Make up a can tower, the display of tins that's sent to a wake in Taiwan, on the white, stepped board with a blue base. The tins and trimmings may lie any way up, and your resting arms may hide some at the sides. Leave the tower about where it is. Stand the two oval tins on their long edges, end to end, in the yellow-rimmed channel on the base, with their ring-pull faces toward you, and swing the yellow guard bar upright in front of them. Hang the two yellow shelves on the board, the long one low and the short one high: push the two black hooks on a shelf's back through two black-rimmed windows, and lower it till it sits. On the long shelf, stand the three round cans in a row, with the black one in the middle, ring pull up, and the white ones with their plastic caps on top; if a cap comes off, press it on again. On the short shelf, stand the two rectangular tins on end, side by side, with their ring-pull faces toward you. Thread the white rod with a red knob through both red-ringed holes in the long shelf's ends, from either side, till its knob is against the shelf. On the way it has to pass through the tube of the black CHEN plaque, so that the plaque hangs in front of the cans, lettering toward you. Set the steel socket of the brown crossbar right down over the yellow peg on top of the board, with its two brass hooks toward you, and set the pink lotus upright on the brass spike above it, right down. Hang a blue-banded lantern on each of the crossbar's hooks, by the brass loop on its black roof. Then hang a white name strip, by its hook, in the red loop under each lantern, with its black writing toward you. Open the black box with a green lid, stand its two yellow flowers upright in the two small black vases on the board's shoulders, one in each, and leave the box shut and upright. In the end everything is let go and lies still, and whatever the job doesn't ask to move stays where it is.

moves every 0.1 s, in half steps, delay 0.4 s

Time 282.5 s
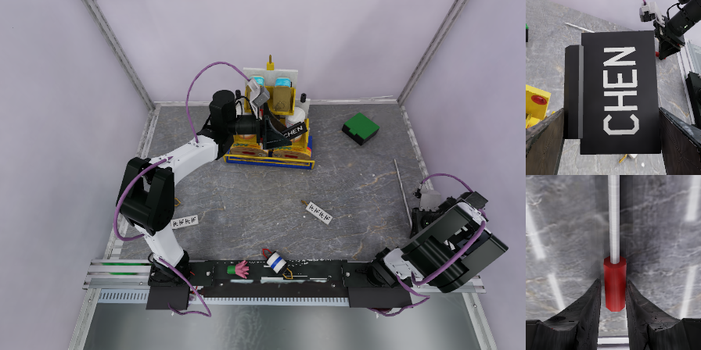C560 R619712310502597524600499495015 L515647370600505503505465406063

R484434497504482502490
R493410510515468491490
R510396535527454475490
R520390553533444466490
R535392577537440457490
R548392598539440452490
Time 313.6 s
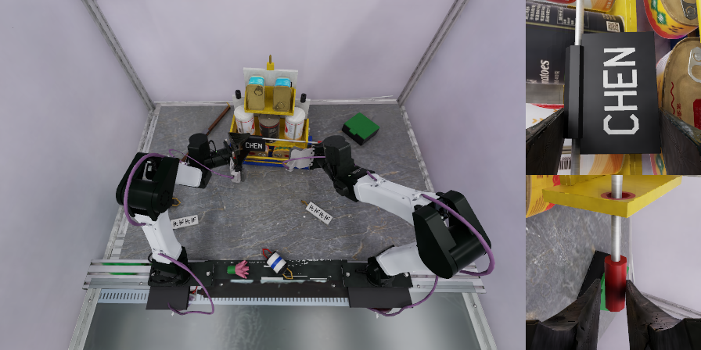C560 R544675382477546586505413548015 L483680388592513537496596474064

R508500501
R508500501
R508500501
R506500501
R506500501
R505500502
R504500502
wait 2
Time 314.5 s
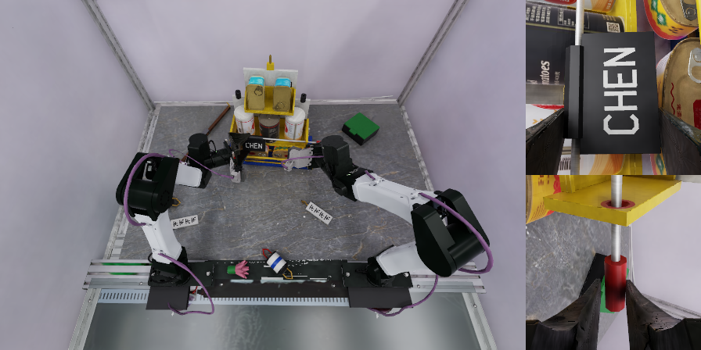C560 R543675383477546586505413548015 L483680387592513537497596474064

R496500500
R491500500
R484498502
R479496502501500503500
R467498500
R457498498
R444502499497494503500
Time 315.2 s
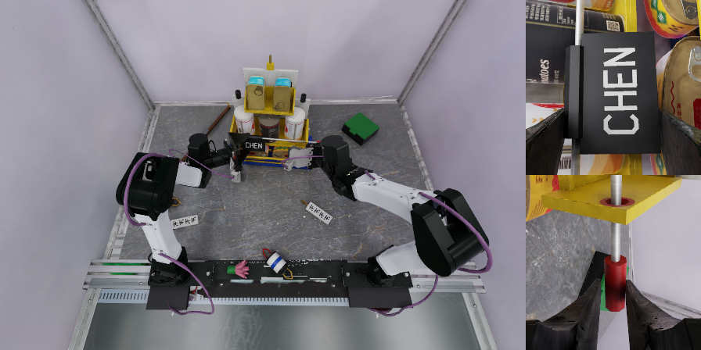C560 R544675383478546586505412548015 L482680388592513537497596474064

R434502496495494502500
R443502496496492500500
R454504495496492500500
R485502495499494502500
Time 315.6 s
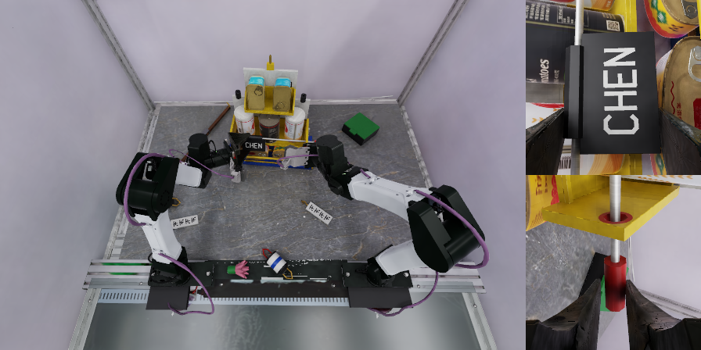C560 R541675383480546586505412548015 L482680388592513537497596474064

R499498497501494503500
R497498497503492503500
R497498497503492503500
R494498495503492503500
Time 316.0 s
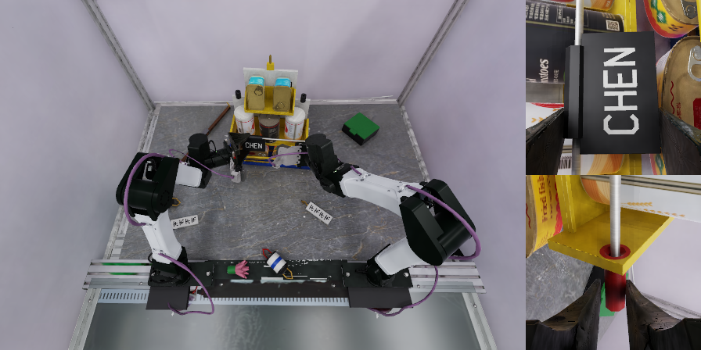C560 R536675384481547586505413549015 L482680388592514537496596474064

R494498495503492503500
R494498495503492503500
R494498495501492503500
R494498495501492503500
R494498495501492503500
R494498495501494503500
R494498495
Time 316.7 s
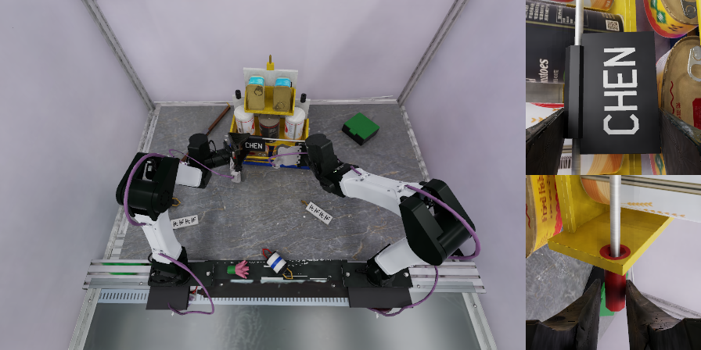C560 R536675384481547586505413548015 L482681388592514537496596474064

R495498498
R496498498
hold
hold
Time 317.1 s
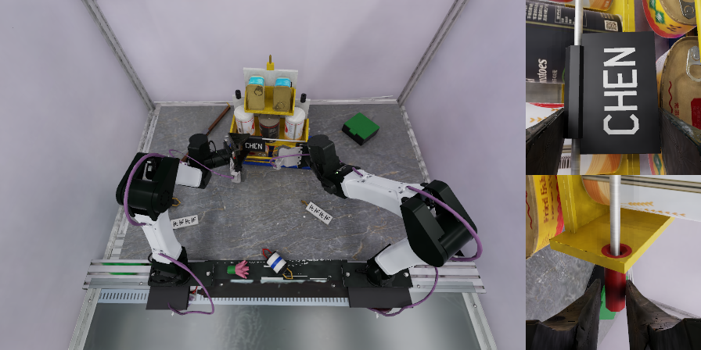C560 R536675384479546586505412548015 L482681388592514537496596473064

hold
R501500498498500499540 L500498500500500500520
R503502499498500499540 L500498500500500500520
R509498480497504501540 L497494481498498499516
R515496461494510504531 L494488464496496498500
R523490453492522518527 L489482456483482490500
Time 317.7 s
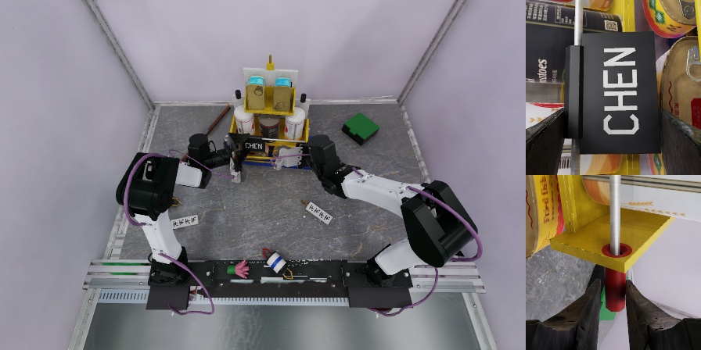C560 R536675383478546586505412548019 L482681388592514537496596473065

R522486455492534533515 L485464460471470482500
R527474470493548550500 L485458460458462472500
R530466478493556558500 L481456463450458464500
R534466482494558561500 L474464460445454462500
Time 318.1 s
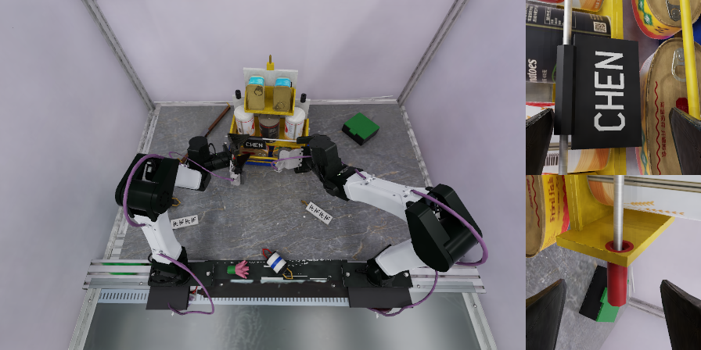C560 R535674381475546585505413549075 L481682385591515538496595470083

R535458485495558564500 L472472459441454460500
R540452494499558565500 L471472458443454457500
R544448500502558569500 L470476460443456452500
R543448506504556570500 L466478463445458451500
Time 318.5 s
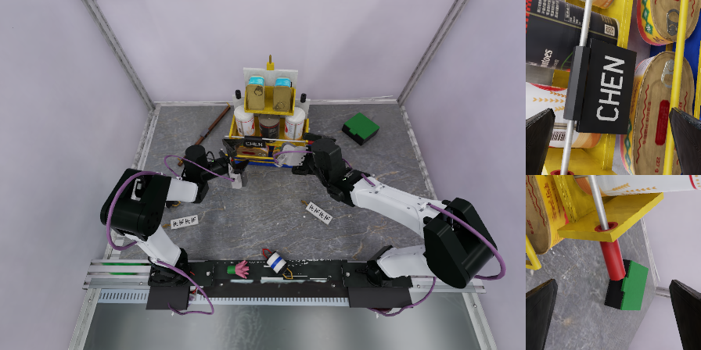C560 R536669375477543587530418548083 L479678377586514549512588454083

R543452511506556570500 L465478465447458448500
R545450518507556571500 L465474467450460445500
R544448524511554573500 L465474467453462444500
R545458527513554574500 L463474470455464440500
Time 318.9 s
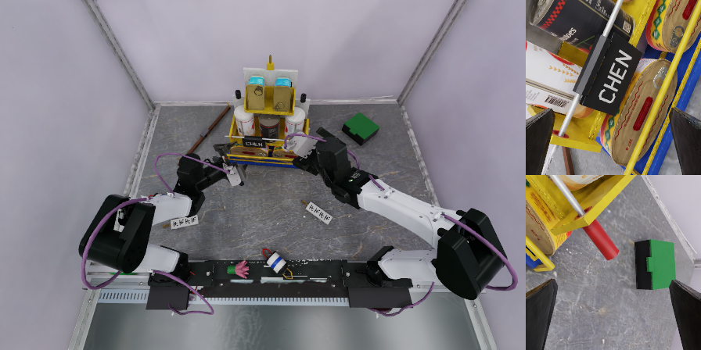C560 R539665372483539590561432541083 L476672370577510562538571441083

R547466528515552575500 L464476473457464439500
R546478534515552575500 L461476474459466435500
R546490538513550574500 L460476477461468434500
R547500541513550574500 L457474478464468433500
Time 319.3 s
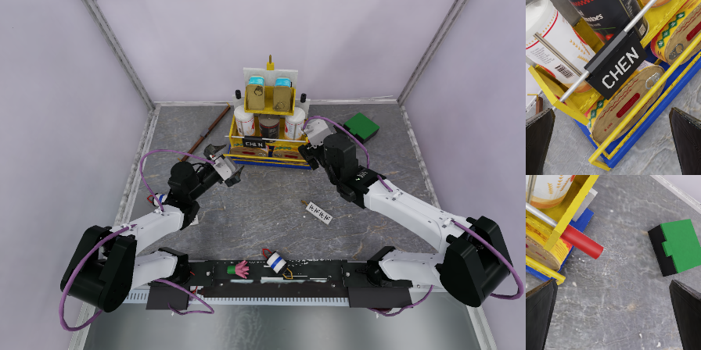C560 R543661373490535593586455526083 L470665365567505574564547439083

R547510541514548572500 L456474480467470432500
R546520545516546573500 L454476481470470430500
R547524547516546573500 L453478483473472429500
R549526553519546574500 L452480485474474427500
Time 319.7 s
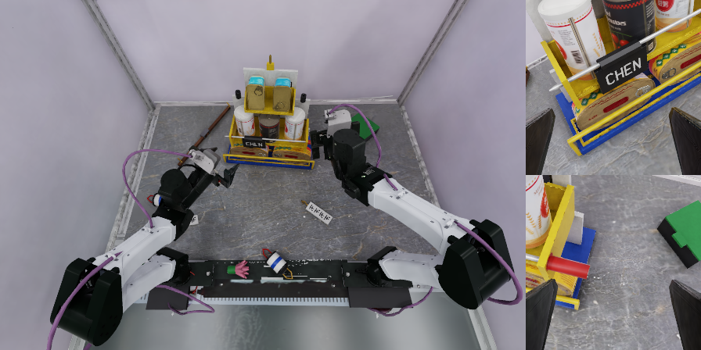C560 R548658376497528596599485507083 L465659361556498583582516445083

R548526554522546573500 L452476485476476426500
R548530554524544574500 L452474485481476426500
R550534555524544574500 L452474485483478426500
R552534556526544573500 L452478485485480425500
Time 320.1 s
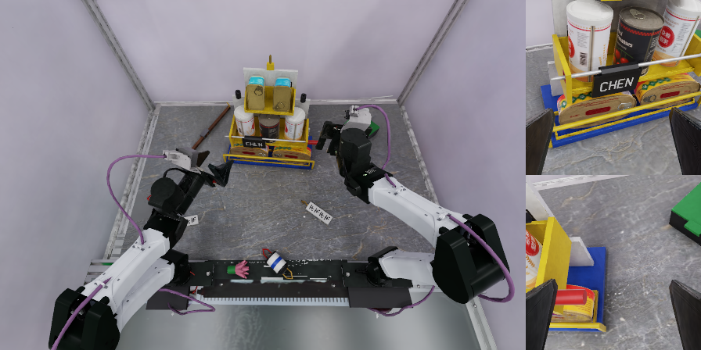C560 R553661381506524597598517490083 L460652357544490589588483455083

R551536558528544574500 L450480484485480425500
R552542556531542573500 L455484484488482429500
R552544554531542573500 L456484485491484432500
R553536557534542575500 L465488486494488440500
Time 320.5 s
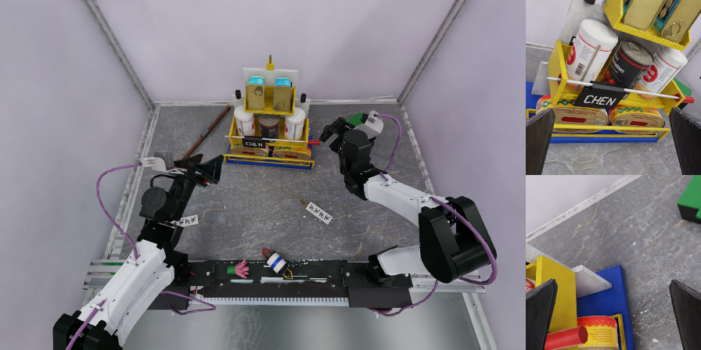C560 R557667388514521597584549477083 L455646354531483593580452464083

R553524559539542574500 L471496487493492447500
R555526558542542573500 L480490487498494462500
R556526556542542573500 L486480487503498473500
R559524555541542571500 L491484491505498485500
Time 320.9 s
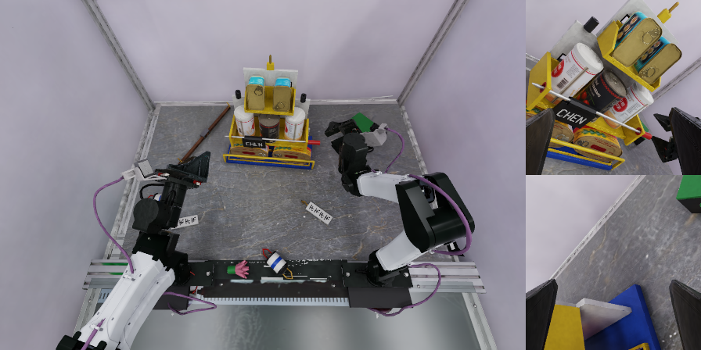C560 R561676396522518596561574472083 L449641350518475595562427469083

R558520552541540569500 L495494498501500492500
R556516545538538561500 L496498498
R555518538535536553500
R553516528529532544500
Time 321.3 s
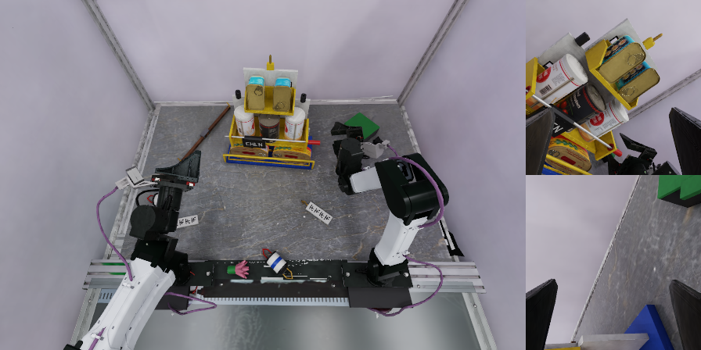C560 R566686402531517594530592474083 L446638347511472595548417470083

R550512525524528535500
R556516523510522518500
R562522523498520504500
R554520517496516498500
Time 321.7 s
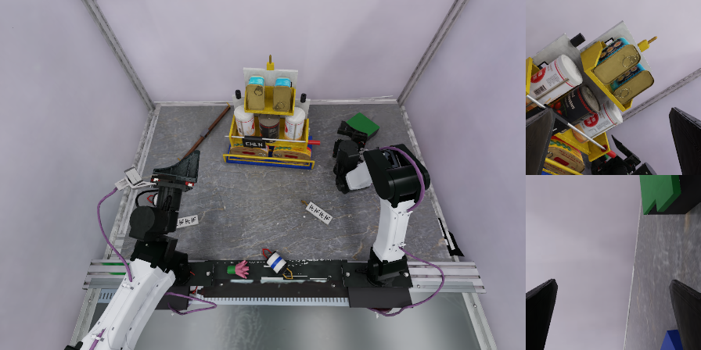C560 R570691408537515592502599484083 L446637347510471595546416469083

R538522513495512498500
R523526508495510498500
R516526507495508498500
R516526507493508497500
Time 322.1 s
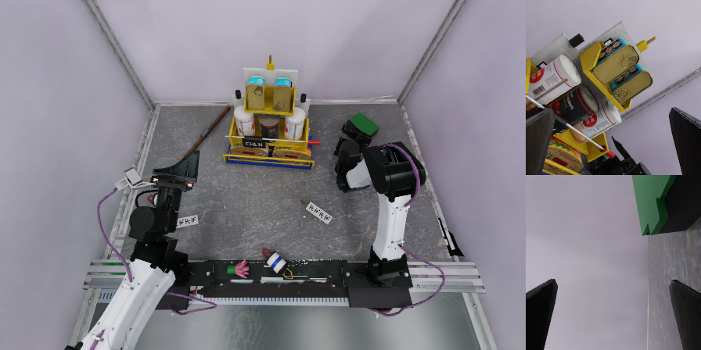C560 R575692410542513590492599489083 L446637347510471595545416469083

R516522507495508498500
R517518506495508498500
R516512503496508498500
R515506500497508497500
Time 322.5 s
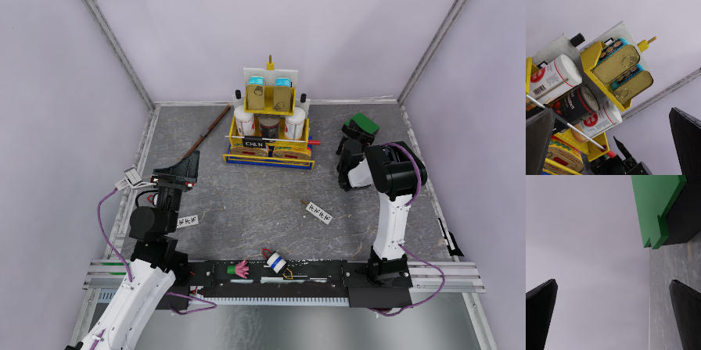C560 R576693411543513589492599489083 L446637347510471595545416469083

R509502500499506497500
R504500500
hold
hold
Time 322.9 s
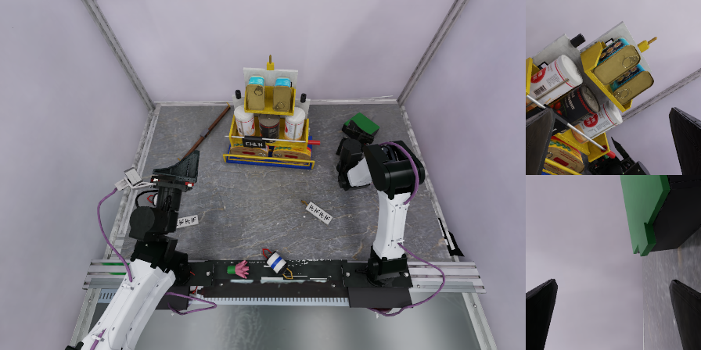C560 R578695411544515588492599487083 L446637347510471595545416469083

hold
hold
R506502507
R513506515499500497500
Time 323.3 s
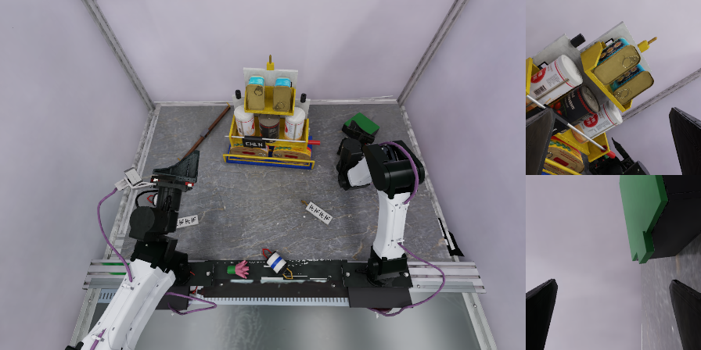C560 R579695411547515587493599487083 L446637347510471595545416469083

R519508517
R520510518496500498500
R520508518
R519508522496496500500
R511488514496494500500
R504472506496494500500
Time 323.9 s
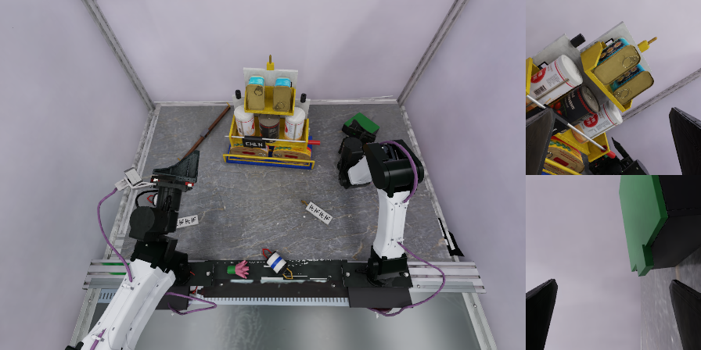C560 R581696413549514586494599487083 L446637347510471595545416469083

R497458501496494500500
R494434504497492501500
R499416508496494509500
R506414511492494514500
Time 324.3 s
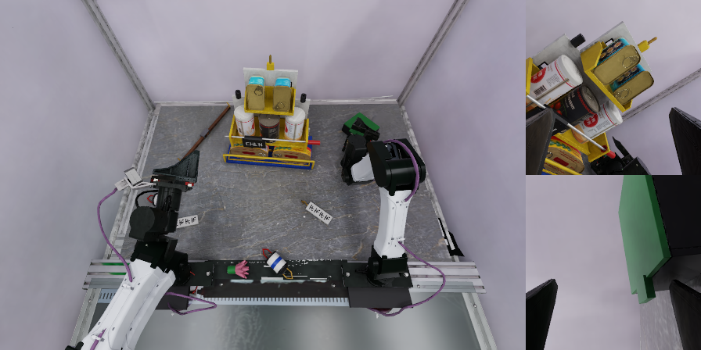C560 R586697416550516585494599485083 L446637347510471595545416469083

R516418518486494518500
R523422521482494520500
R533424528482494520500
R538426532482496520500
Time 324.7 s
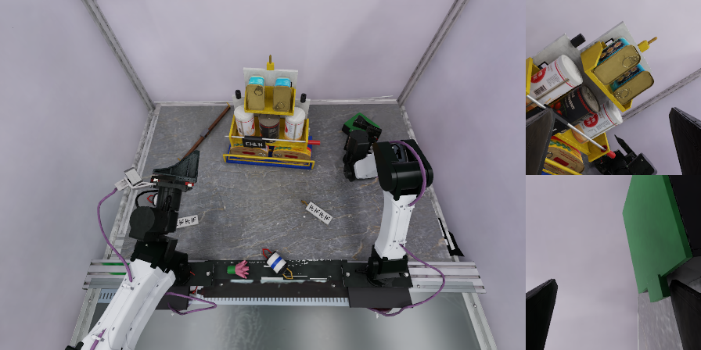C560 R586692416549521585494598480083 L446637347510471595545416469083

R543442537480496520500
R546456538478496521500
R550464540480496520500
R552476541480496520500
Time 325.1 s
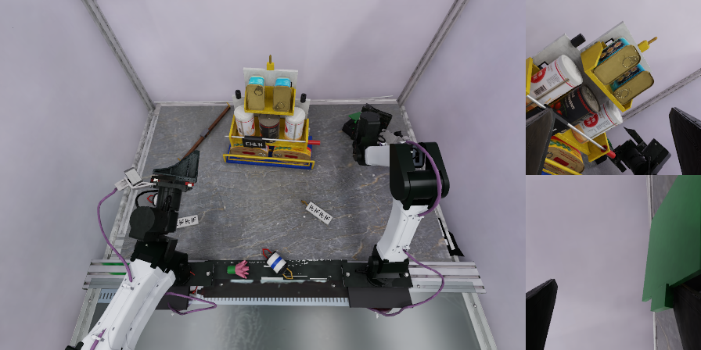C560 R591682421548531582488595471083 L446637347510471595545416469083

R547498541481496518500
R540514538481496518500
R535510535488496512500
R531500534495496506500
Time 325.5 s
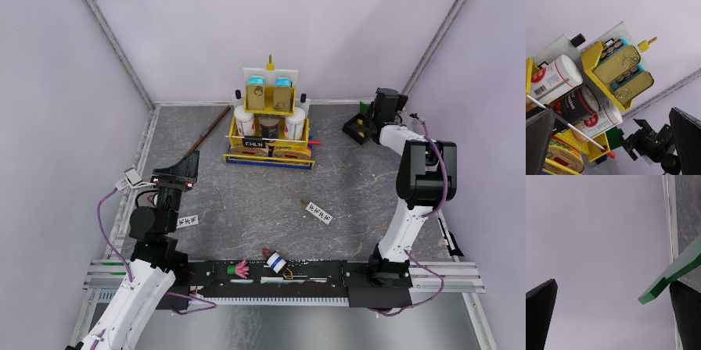C560 R601672429546539580482592465083 L446637347510471595545416469083

R515498520498496505500
R504496511
R495496502
R492496503
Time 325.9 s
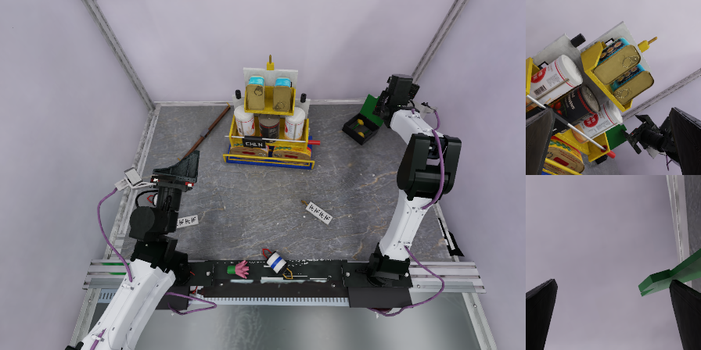C560 R609671436545546577478589459083 L446637347510471595545416469083

R494494504
R494494504
R494494504
R497496501
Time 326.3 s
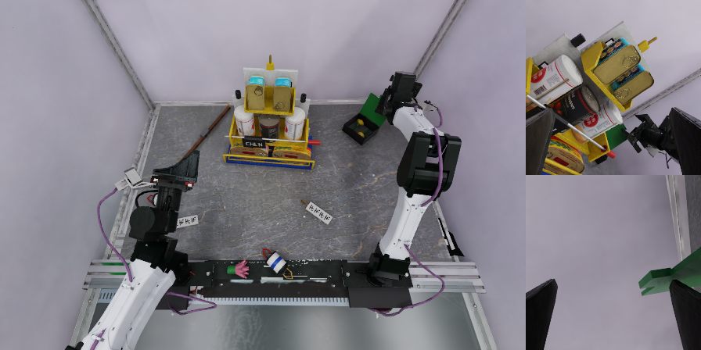C560 R611671437544548576477588458083 L446637347510471595545416469083

hold
hold
hold
hold
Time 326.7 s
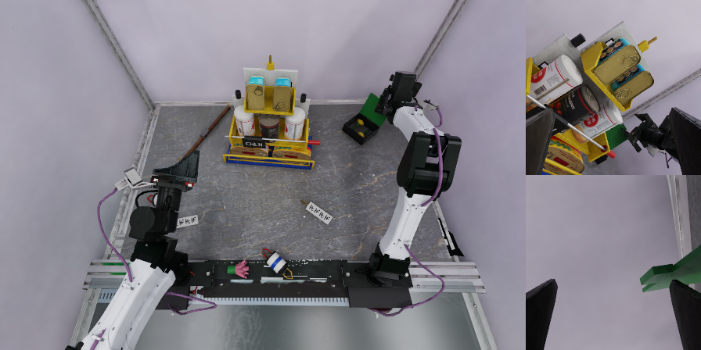C560 R610671438543548577477588458083 L446637347510471595545416469083

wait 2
R488492488503504499500
R475486473502508496500
R460494453491502487500
R445498436477496479500
R432474437469484466500
R429462439462476457500
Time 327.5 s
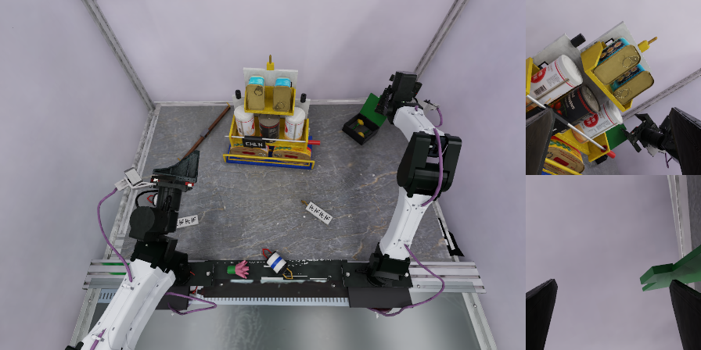C560 R610671438542548577477588458083 L446637347510471595545416469083

R431478438456472452500
R434496437450470449500
R437516441448468450500
R438526443448468450500
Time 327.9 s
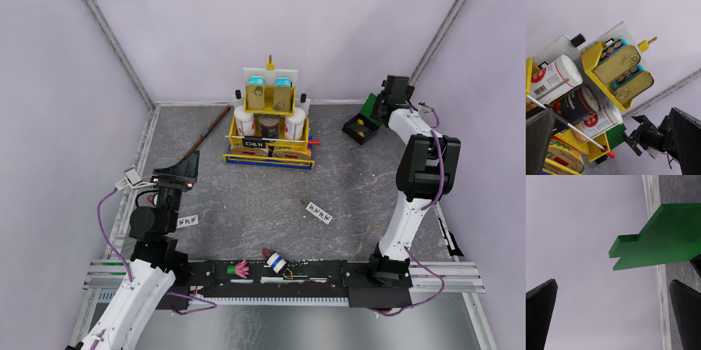C560 R603673431543553573485584448083 L446637347510471595545416469083

R442528448450466451500
R448530450452466450500
R456538456452464450500
R463548459450464451500
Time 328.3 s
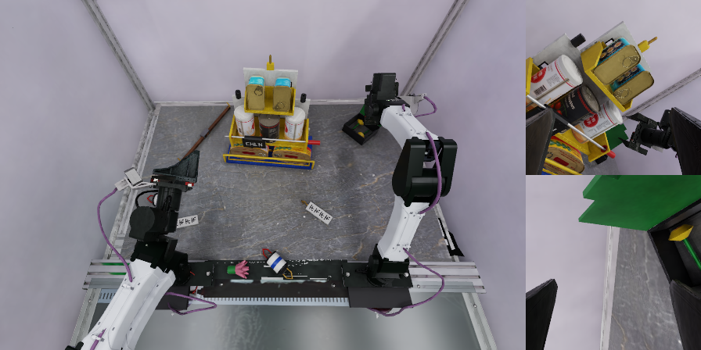C560 R593675425542560568511571430083 L446637347510471595545416469083

R474560466448462450500
R478570470445462451500
R489572475447462452500
R496566480448462455500
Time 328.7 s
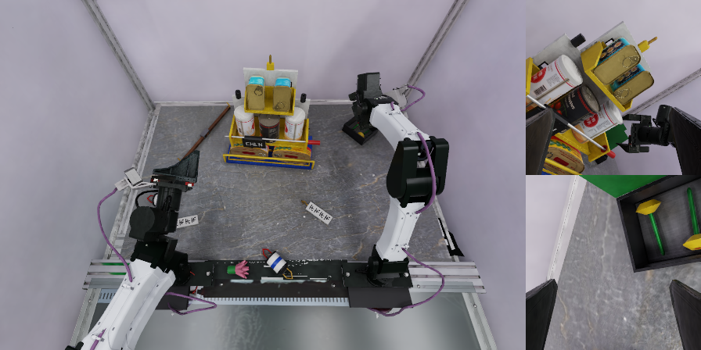C560 R584678419542565563537551423083 L446637347510471595545416469083

R509554489454466460500
R520544496460470462500
R523534502468478468500
R527532503474484475500
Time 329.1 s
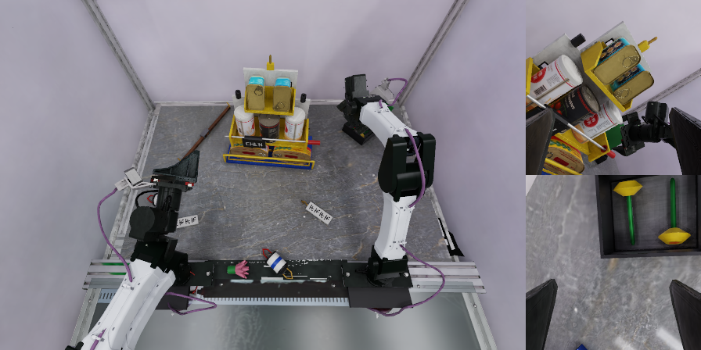C560 R580687417543570556559525423083 L446637347510471595545416469083

R521536507484492486500
R519540511493500497500
R517532506
R511520505
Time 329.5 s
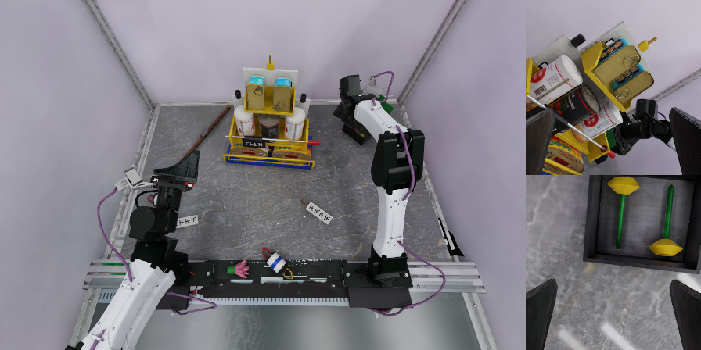C560 R581693419544573552573505431083 L446637347510471595545416469083

R502508505
R498500505
R498500505
R498500505
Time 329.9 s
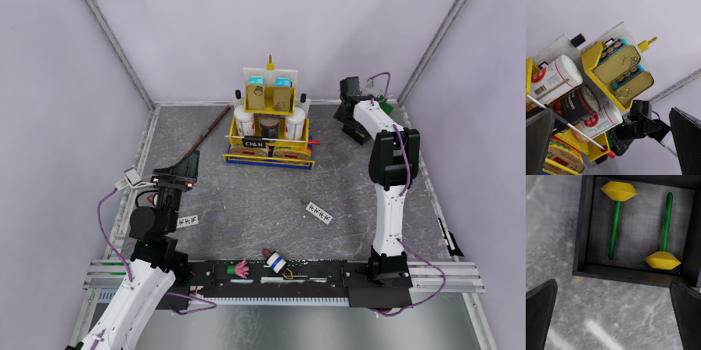C560 R584698420545575549574499433083 L446637347510471595545416469083

R498500505
R497502503
R497502503
R497504501
R498504499
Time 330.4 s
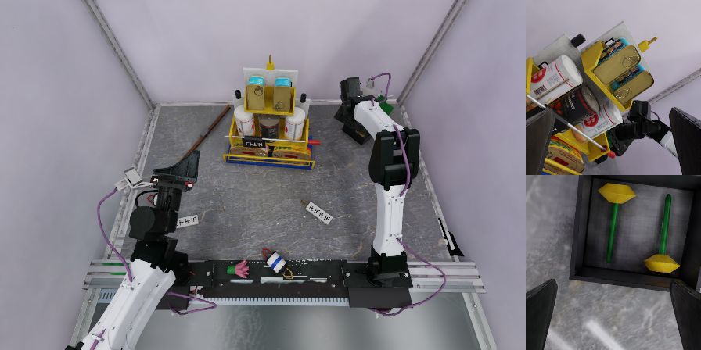C560 R584698420545575549574500432083 L446637347510471595545416469083

hold
hold
hold
hold
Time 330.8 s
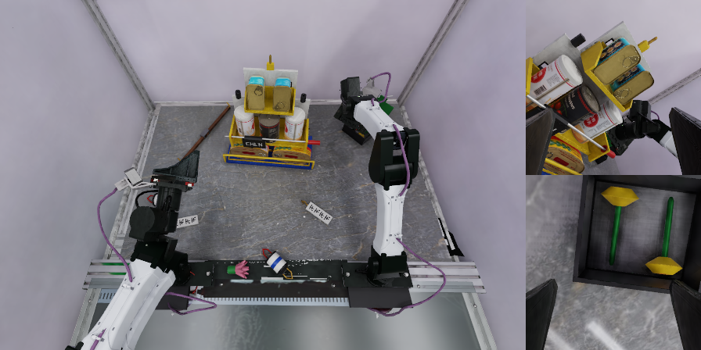C560 R584698421545574549574500432083 L446637347510471595545416469083

R498500484496510498460
R493498471493520497460
R489490471491524496460
R482484472492524494476
R486492483494518495481
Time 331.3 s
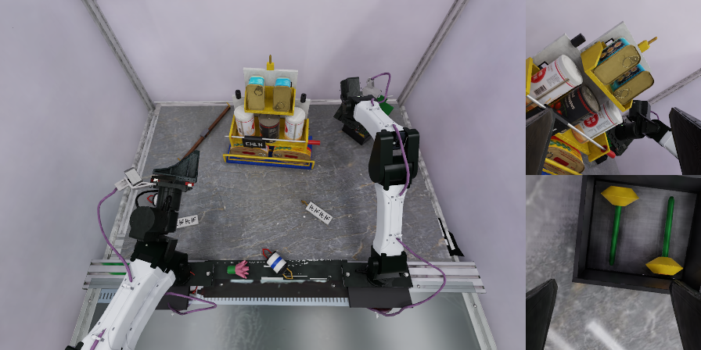C560 R584698421545574549573501432078 L446637347510471595545416469083

R497504488495516496491
R515520500495508496500
R527530512495502496500
R525524509
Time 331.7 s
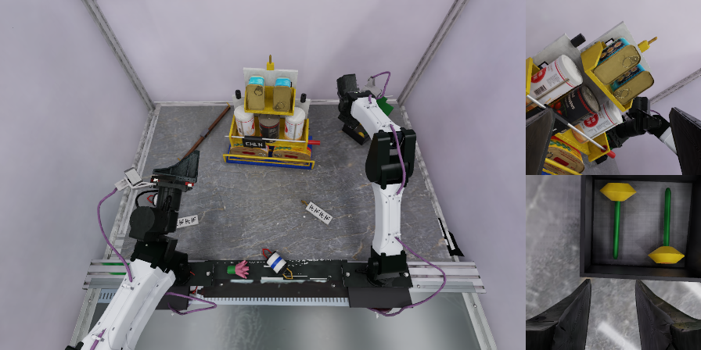C560 R582696421549574546567502426026 L446637347510471595545416469083

R521512507
R516500503
R512492503
R508492501
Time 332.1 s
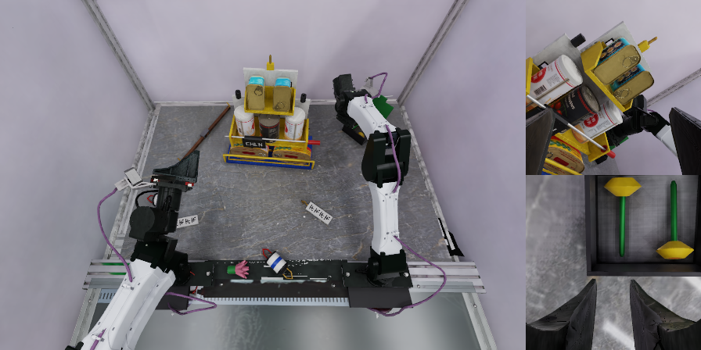C560 R581698422550575544564501423022 L446637347510471595545416469083

R509494500
R509494500
R509496500
R505496498
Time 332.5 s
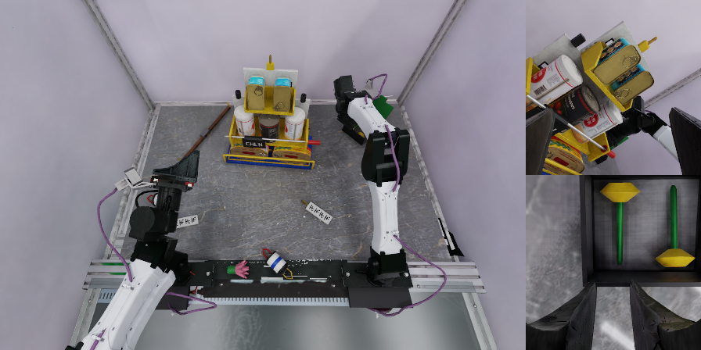C560 R582700422551575543564500423022 L446637347510471595545416469083

R503496499
R501496498
hold
hold
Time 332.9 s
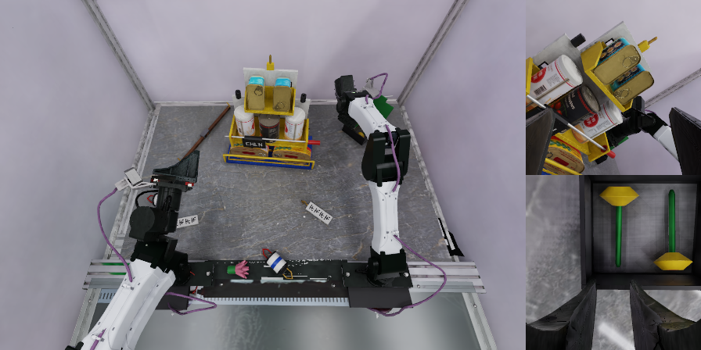C560 R583700423551574543565500424022 L446637347510471595545416469083

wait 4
R512502503497498501500
R523506508495496502500
R533510519497496503500
R537516530500498504500
R528536530
R516556529498496505500
R501574518495494506500
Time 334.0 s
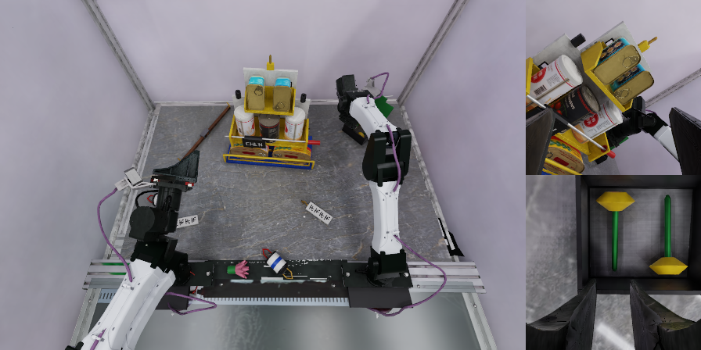C560 R585699423552574543565499424022 L446637347510471595545416469083

R495582506493494506500
R493574501493496506500
R495574498493496506500
R498562499493498506500
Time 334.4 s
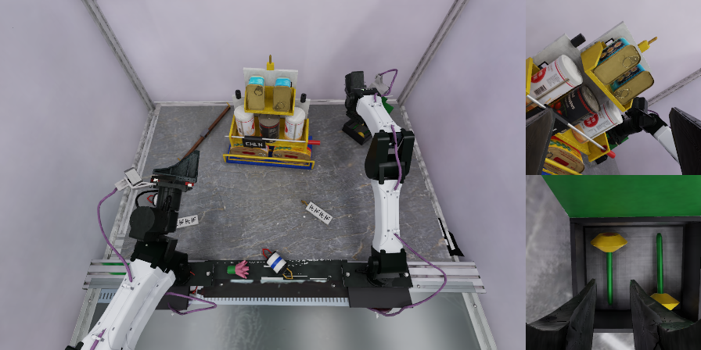C560 R592699427553573544564500423022 L446637347510471595545416469083

R499552502494498504500
R499542502496498505500
R497536501496498505500
R497530503
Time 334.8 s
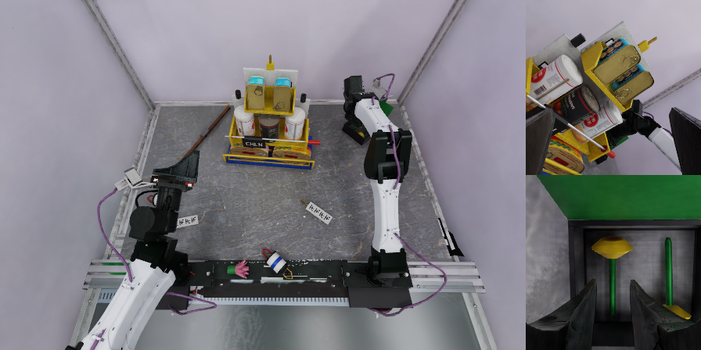C560 R592704428553572544564500423022 L446637347510471595545416469083

R496532500496498505500
R496532498494498504500
R496532500496498505500
R496530498496498505500
